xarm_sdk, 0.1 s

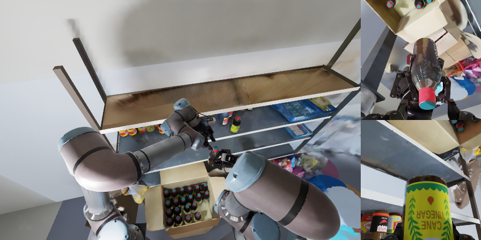R 404 -177 106, 54 69 -49, -78 62 1, 60. L 411 -160 233, -31 -57 -77, 88 -47 0, 56. Camera -92 26 992, 68 -1 -73, -4 -100 -2
right.set_servo_cartesian([404.5, -176.9, 106.2, 179.4, 61.0, -128.9])
right.set_gripper_position(580)
left.set_servo_cartesian([411.3, -159.6, 232.5, -179.7, 40.1, 62.0])
left.set_gripper_position(547)

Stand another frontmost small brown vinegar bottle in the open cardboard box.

right.set_servo_cartesian([404.5, -176.9, 106.7, 179.5, 61.1, -128.8])
right.set_gripper_position(199)
left.set_servo_cartesian([408.6, -166.3, 223.3, -179.8, 40.0, 62.1])
left.set_gripper_position(555)
